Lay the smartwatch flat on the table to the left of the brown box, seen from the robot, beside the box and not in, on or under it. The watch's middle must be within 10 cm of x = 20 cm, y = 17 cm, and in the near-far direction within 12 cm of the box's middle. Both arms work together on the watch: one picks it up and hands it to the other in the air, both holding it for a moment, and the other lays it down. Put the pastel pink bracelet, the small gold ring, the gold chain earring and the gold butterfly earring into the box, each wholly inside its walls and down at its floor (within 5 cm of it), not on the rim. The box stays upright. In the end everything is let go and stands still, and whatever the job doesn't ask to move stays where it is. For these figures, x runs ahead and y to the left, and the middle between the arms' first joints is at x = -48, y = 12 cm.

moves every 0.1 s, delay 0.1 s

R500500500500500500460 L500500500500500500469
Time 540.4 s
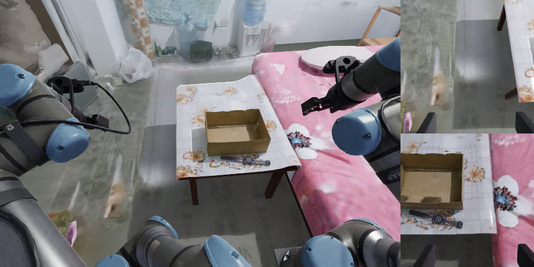C547 R595620377498587549600499507087 L412620365495587549600501507087

R500499500500500500460 L500499500500500500469
R500499500500500500460 L500499500500500500470
R500499500500500500468 L500499500500500500487
R500500500500500500485
R500500500500500500491
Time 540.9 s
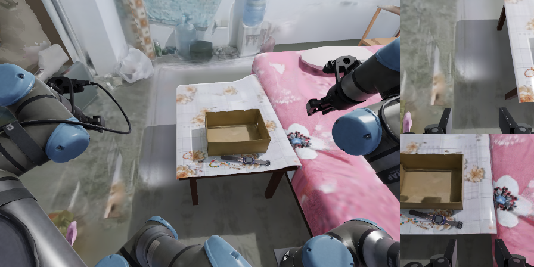C547 R595620377498587549600499507041 L412620365496587549600501507056

hold
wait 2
L500503504499501500500
L499511515497505500500
L500523532494511500500
L504539550491518501500
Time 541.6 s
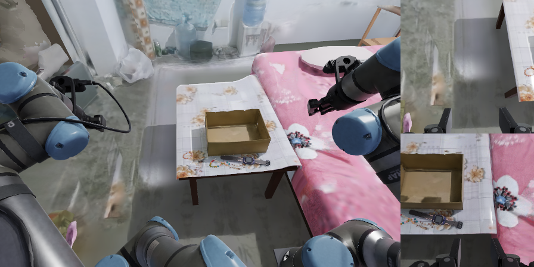C547 R595620377498587549600499507036 L412622368497588547600502503056

L514555564488522501500
L527571573487525503500
L543585576486527504500
L558596572486529505500
L569601563486528505500
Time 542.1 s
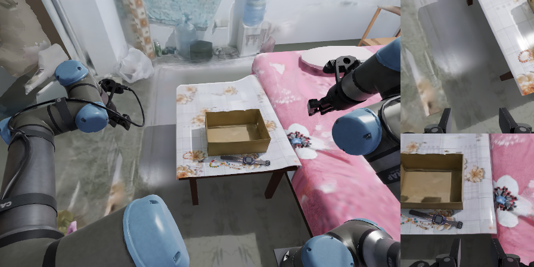C547 R595620377498587549600499507036 L423651398508595529594502466056

L574599549488526506500
L571589534490523506500
L559572520493518505500
L538546510495511503500
L517521504498505501500
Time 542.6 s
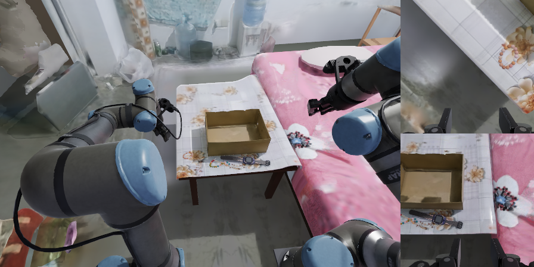C547 R595620377498587549600499507036 L453691415507599510576501435056

L504505501
hold
hold
hold
L513516502499503501500
L543552503495512504500
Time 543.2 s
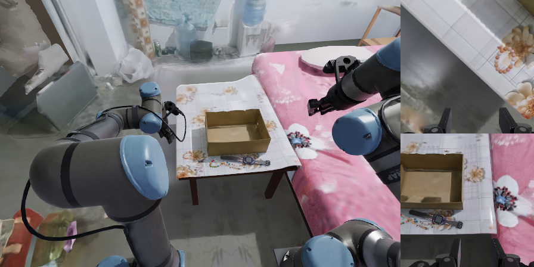C547 R595620377498587549600499507036 L456694416506599508574501433056

L571586500492520507500
L568582496493519507500
L537545495497510503500
L510513498
hold
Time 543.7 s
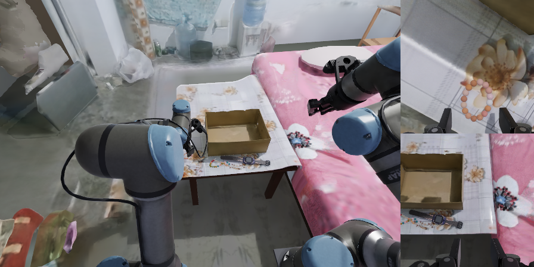C547 R595620377498587549600499507036 L477720415500600500558500419056

hold
hold
L502502500500503500500
L503505500500505500500
L504507500500507500500
L503507500500506500500
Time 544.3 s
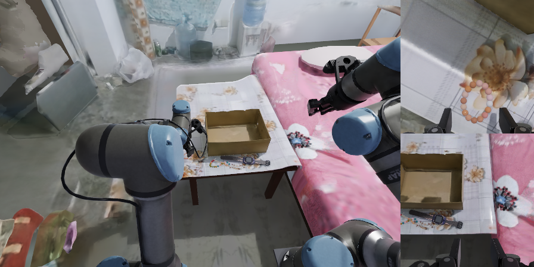C547 R595620377498587549600499507036 L478721416500600500554500416056

L503507500499506500500
L503506500499505501500
L503506500499505501500
L502505500500504500500
L501503501
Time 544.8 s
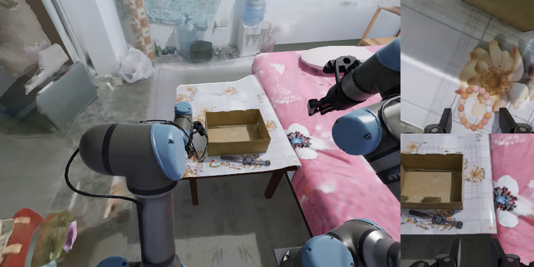C547 R595620377498587549600499507036 L479724416500600499548500412056

L501503500
L500504500
L500504500
L500504499
L500504499
